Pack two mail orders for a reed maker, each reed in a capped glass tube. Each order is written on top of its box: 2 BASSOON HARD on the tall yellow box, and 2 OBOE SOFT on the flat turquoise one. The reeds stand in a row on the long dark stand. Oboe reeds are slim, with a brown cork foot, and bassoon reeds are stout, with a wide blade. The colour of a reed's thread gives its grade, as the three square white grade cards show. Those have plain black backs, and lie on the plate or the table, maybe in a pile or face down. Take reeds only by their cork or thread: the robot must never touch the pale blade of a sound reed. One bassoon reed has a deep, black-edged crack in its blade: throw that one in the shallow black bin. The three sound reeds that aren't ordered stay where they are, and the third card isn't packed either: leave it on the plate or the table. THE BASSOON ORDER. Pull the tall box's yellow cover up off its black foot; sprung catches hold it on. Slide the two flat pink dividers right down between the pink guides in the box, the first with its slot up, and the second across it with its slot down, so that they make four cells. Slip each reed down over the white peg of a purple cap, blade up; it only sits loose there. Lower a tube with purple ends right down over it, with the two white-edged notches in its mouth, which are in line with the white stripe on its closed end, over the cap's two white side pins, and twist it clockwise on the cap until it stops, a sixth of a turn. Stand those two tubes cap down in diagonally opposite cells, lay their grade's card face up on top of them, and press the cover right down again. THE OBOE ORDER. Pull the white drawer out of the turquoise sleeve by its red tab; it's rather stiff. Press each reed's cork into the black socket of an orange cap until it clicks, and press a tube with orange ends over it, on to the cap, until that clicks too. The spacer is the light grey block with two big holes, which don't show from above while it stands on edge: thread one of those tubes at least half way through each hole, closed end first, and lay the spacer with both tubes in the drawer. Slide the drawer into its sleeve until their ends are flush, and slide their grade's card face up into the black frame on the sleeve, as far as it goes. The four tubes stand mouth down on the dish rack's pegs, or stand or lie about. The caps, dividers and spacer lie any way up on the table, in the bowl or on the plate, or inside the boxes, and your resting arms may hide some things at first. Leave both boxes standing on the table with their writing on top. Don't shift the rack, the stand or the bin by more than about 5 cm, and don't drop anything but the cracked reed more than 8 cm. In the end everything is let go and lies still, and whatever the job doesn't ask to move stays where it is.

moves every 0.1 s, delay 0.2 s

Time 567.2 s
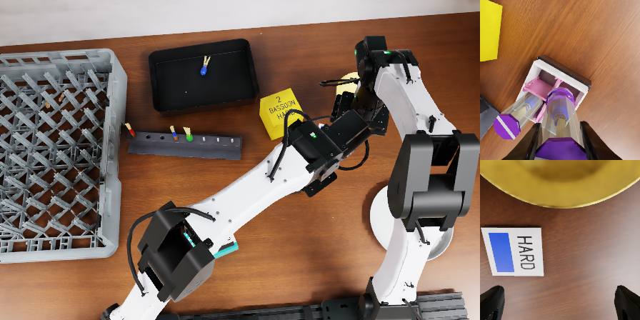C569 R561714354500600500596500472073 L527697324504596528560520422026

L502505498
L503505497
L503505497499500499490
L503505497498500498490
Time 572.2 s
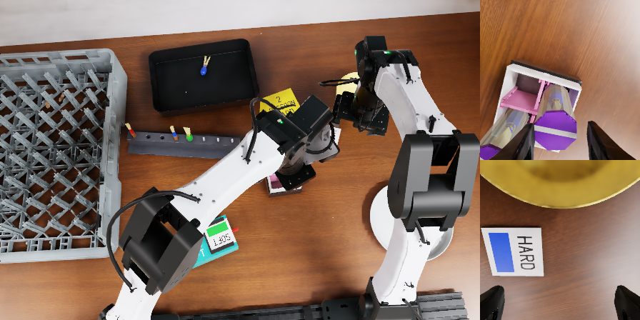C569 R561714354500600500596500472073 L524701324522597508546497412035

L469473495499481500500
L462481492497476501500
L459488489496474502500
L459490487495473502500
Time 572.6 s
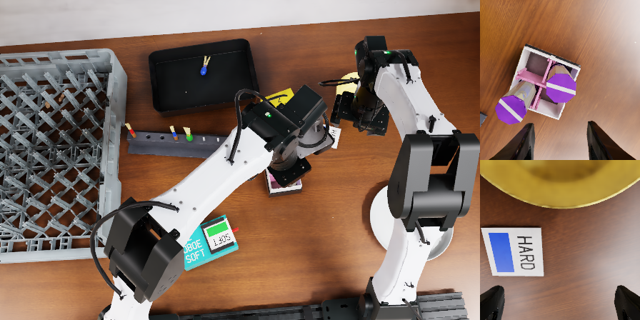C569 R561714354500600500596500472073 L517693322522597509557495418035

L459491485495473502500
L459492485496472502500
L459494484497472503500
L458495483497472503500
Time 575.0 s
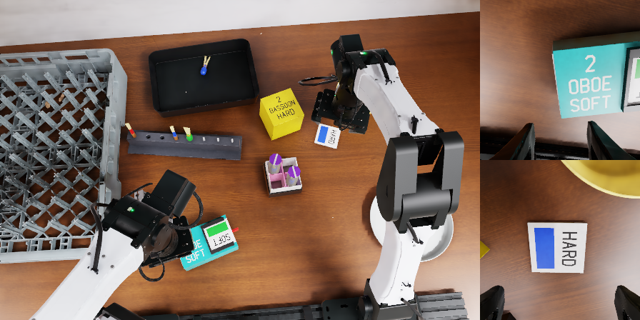C569 R550714356499600503596502472073 L461704283504600500594497533035

R494513490496500499500 L492508500500495504500
R494512490496500499500 L492508500499495504500
R494512490496500499500 L492509500499495505500
R494509491497500499500 L493507500500496504500
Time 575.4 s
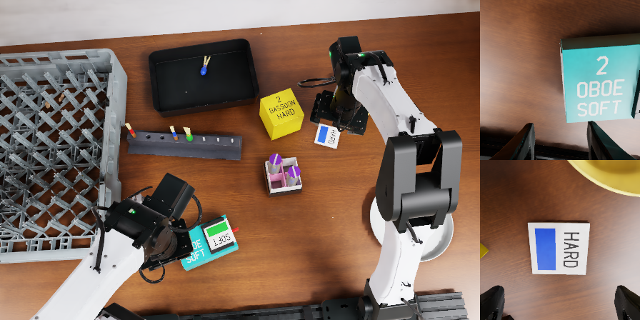C569 R550715356499600503596501472073 L460707282503600499593498536035

R494508491497500499500 L494505501500497504500
R495508491 L494504501500497504500
R495508491497500499500 L495503502500497504500
R495508491497500499500 L495503502500497504500
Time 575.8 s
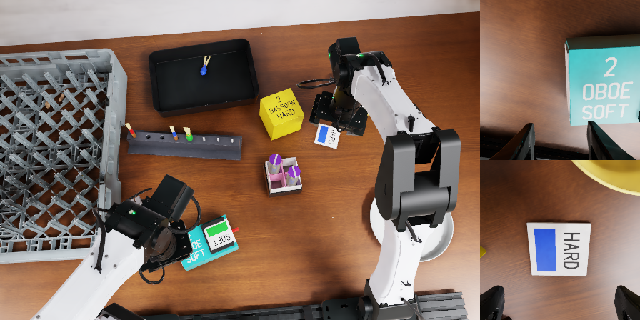C569 R550716356499600502596501472073 L460708281502600499593498537035

R496505493 L495503502500498504500
R498503496 L495502502500498503500
R500501498 L497501501
L498501501
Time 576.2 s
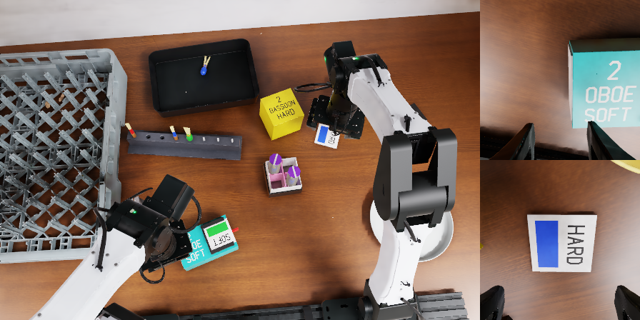C569 R548717354500600500596500472073 L459708282500600499592500539035

hold
hold
hold
hold
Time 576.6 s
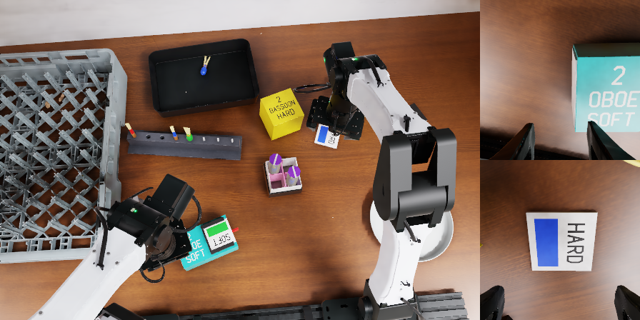C569 R548718353500600500596500472073 L459708282499600499592501540035

R500503500
R500506500
R500508500
R500509500
R500507500
R500507500
R500508501
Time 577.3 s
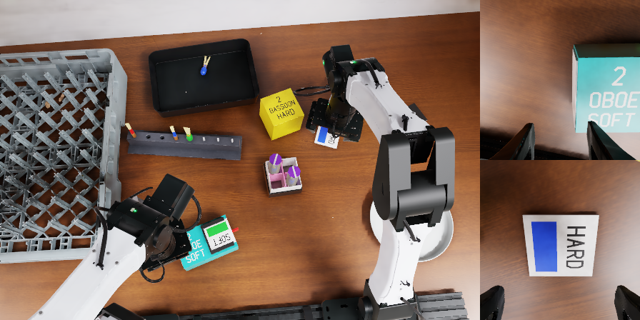C569 R548720353500600500596500472073 L459708282499600499592501540035

R500509500
R501510500
R501507500
R501507500
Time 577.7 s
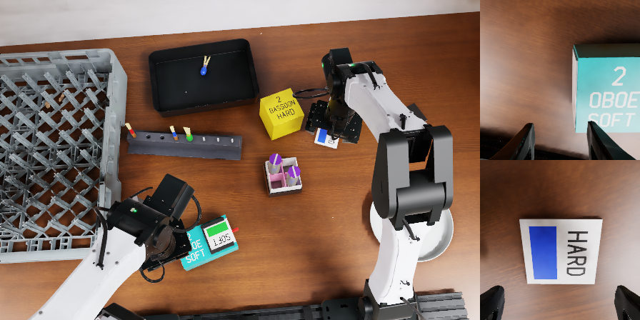C569 R548723353500600500596500472073 L459708282499600499592501540035

R501507501
R501509500
R501509500
R501509500
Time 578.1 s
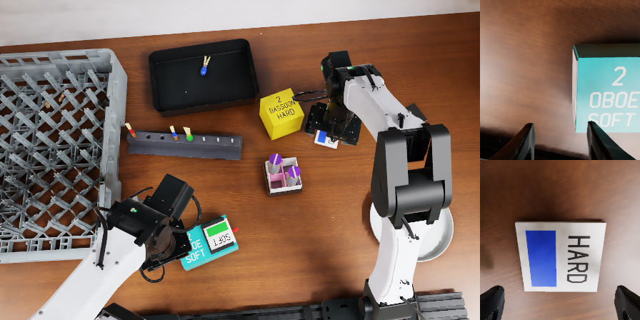C569 R548725353500600500596500472073 L459708282499600499592501540035

R501509501
R500510501
R501508501
R501505500
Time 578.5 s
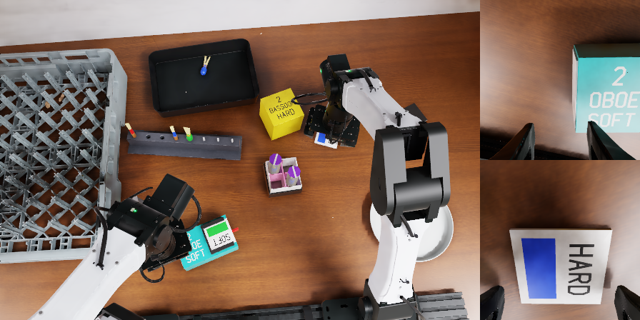C569 R548728353500600500596500472073 L459708282499600499592501540035

R501502501
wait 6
R501502501500500500495
R501502500500500500495
R501502500500500500490
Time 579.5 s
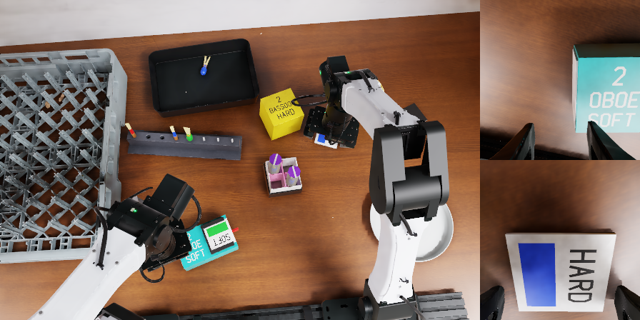C569 R548729353500600500596500472071 L459708282499600499592501540035

R501501499500500500490
R502501499499500500490
R501501498499500500490
R501501498499500500490
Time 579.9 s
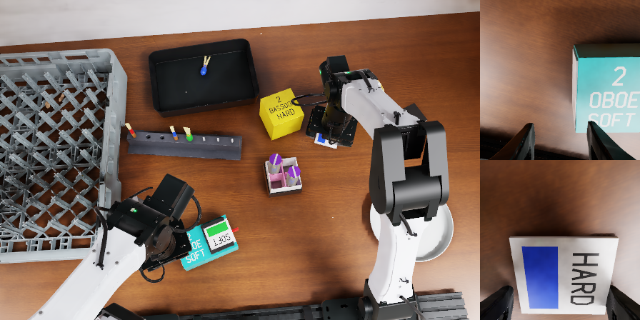C569 R548729354500600501596500472058 L459708282499600499592501540035

R501501498499500500490
R502501498499500500495
R501501498499500500495
R501501498499500500495
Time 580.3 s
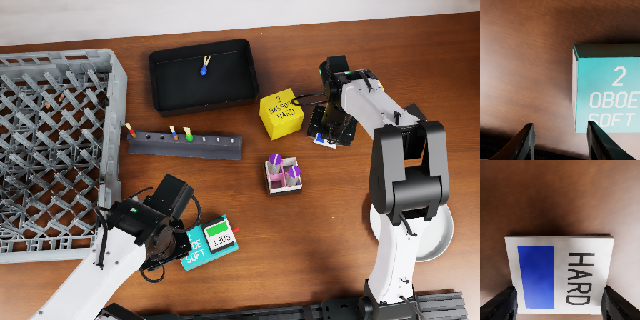C569 R548729354500600501596500472055 L459708282499600499592501540035

R501501498499500500505
R501501498
R501501499
R501501499
hold
R501501499
R501501499
R500484503502500500500
R498466508504500501500
R494455497503497501500
R488447492505494501500
R479436485507491501500
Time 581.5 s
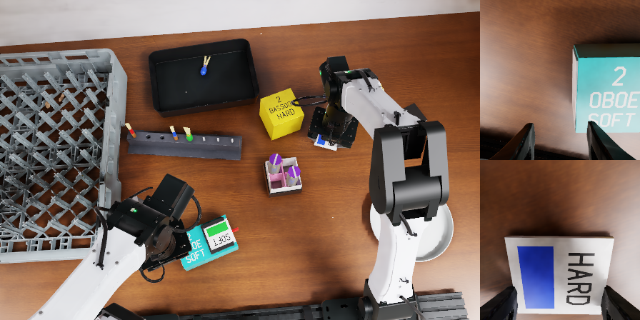C569 R549727350501600495596498472055 L459708282499600499592501540035

R471430480508489502500
R467433473508487502500
R468439469507486502500
R466444465505484502500
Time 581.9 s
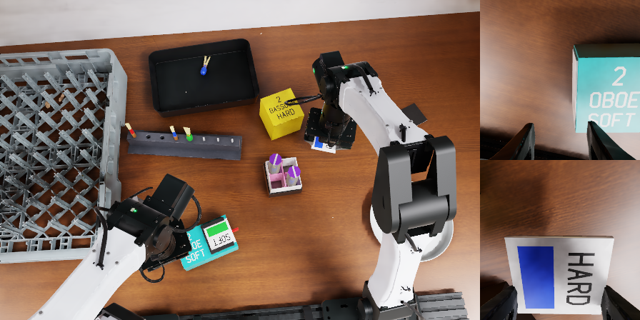C569 R541711342501600496598498482055 L459708282499600499592501540035

R465446465505483502500
R465454471506483502500
R467460480507485503500
R475466489508488503500
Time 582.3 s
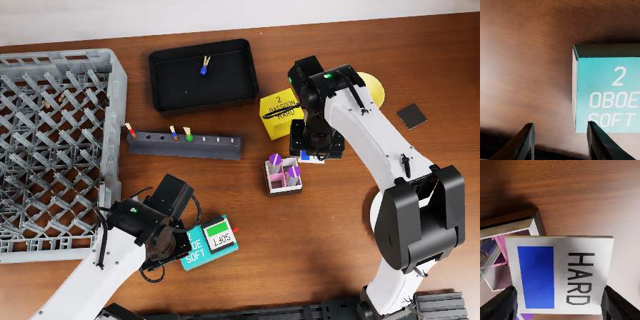C569 R531699329503600494600497499055 L459708282499600499592501540035

R477473497508490504500
R478477500508491504500
R482478502508493504500
R486484504507495504500
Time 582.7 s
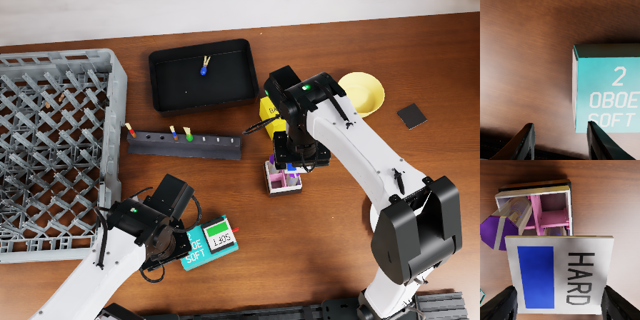C569 R524697324504600494599497510055 L459708282499600499592501540035

R490488507507496504500
R492490506506497504500
R492493505506497503500
R493496502504497503500
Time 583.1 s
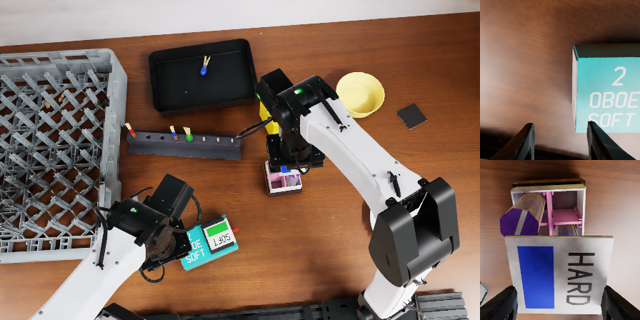C569 R522697325503600496599497513055 L459708282499600499592501540035

R494498500503497502500
R495499500503497502500
R494498500503497502500
R495495500503497502500
